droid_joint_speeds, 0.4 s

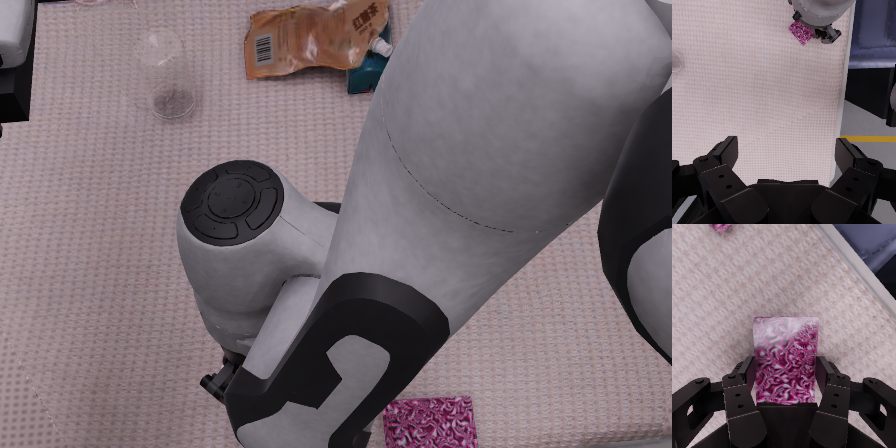R joints 34 19 12 -147 -15 165 151, 289 81 17, 0 0 -100, -69 72 0, 52. L joints 0 -41 0 -153 0 113 46, 334 255 322, 2 0 -100, -100 1 -2, 85. Camera 5 44 815, 48 -6 -87, -11 -99 0

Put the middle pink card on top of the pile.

[-0.50, -0.49, 0.41, -0.52, 0.29, 0.01, -1.16, 0.76, 0.00, 0.00, 0.00, 0.00, 0.00, 0.00, 0.00, 0.00]
